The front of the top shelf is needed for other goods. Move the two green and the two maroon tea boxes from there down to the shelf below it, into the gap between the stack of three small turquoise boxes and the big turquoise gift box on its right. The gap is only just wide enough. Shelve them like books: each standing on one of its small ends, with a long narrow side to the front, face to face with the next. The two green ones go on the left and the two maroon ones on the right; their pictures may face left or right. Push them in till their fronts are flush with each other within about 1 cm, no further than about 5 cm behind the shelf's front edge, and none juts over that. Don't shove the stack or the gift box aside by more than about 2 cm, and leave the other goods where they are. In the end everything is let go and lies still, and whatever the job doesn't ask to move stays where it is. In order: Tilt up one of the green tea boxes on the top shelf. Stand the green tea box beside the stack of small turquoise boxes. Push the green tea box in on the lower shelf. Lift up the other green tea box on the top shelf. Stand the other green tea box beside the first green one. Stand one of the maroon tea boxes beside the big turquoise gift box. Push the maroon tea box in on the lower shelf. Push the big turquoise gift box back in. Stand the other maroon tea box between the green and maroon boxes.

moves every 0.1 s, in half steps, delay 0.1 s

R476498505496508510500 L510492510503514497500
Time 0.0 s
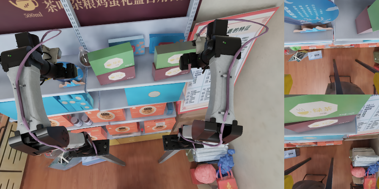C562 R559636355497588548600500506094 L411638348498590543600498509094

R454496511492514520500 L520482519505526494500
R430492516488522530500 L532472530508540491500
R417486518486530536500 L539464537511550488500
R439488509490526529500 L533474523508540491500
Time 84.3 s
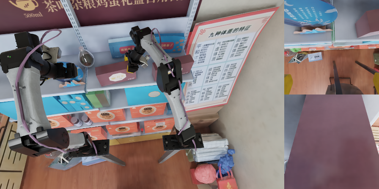C562 R476676385446583486524499403055 L412637347498590545600498509094

R503472494
R503472494
R503474494
R501478496
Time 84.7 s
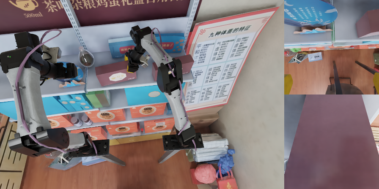C562 R476675385446583487524500403055 L412637347498590545600498509094

R500488497
hold
hold
hold
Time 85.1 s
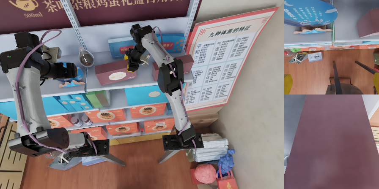C562 R477672384446583488524501403055 L412637347498590545600498509094

hold
hold
hold
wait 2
R499504501
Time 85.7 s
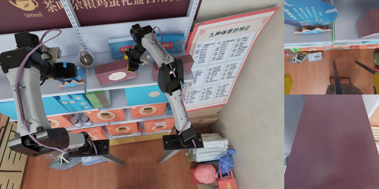C562 R476672384445583487524501403055 L412637347498590545600498509094

R499504501
R493484469506492497490
R490464435514482494490
R487454414521476489490
R480440410532472489490
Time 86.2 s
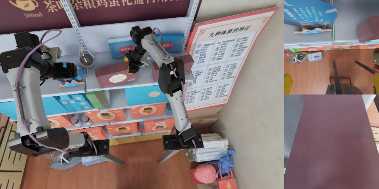C562 R477672379448584484528499404055 L412637347498590545600498509094

R481448424532472489490
R487472433533474485490
R491494437535476481490
R497504448529482481490
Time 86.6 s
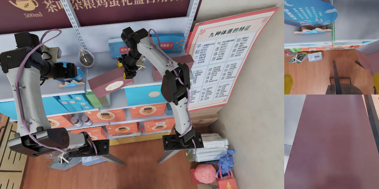C562 R473664363453587487543510410055 L412637347498590545600498509094

R493504446535480481490
R490504449540478480490
R496506466535484483490
R492512468538482483490
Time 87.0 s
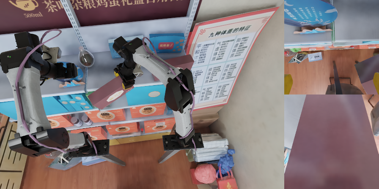C562 R472665351462592490554513417055 L412637347498590545600498509094

R492522471542480482490
R493538466549478477490
R488542464552476477490
R486546474553476479490
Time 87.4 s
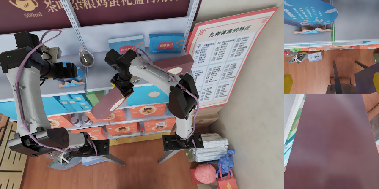C562 R470670339473596498568518429055 L412637347498590545600498509094

R487548488556478481490
R487552496557478483490
R486552498559478484490
R483552501560478485490
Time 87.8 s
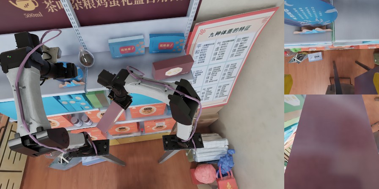C562 R469681329483598511581520445055 L412637347498590545600498509094

R482552505560478485490
R482554513562478487490
R479558519562478487490
R481566526562476487490
